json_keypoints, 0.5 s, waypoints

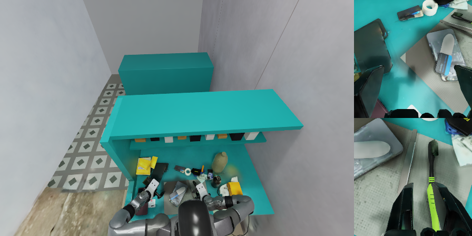R 209 -91 65, 57 27 -78, 42 -91 0, 21. L 231 167 152, 52 -52 -68, -70 -71 1, 81. Camera -60 63 1131, 67 -4 -74, -6 -100 -1
{"right": {"points": [141.2, -122.7, 158.4, 200.9, -72.2, 65.1, 218.1, -109.4, 65.0]}, "left": {"points": [168.5, 229.9, 233.3, 195.4, 131.4, 152.7, 266.0, 203.1, 151.5]}}

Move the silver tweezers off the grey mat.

{"right": {"points": [174.4, -68.5, 150.4, 235.1, -31.5, 51.6, 245.4, -70.8, 51.6]}, "left": {"points": [168.4, 230.1, 233.4, 195.1, 131.3, 152.8, 266.2, 203.5, 151.5]}}
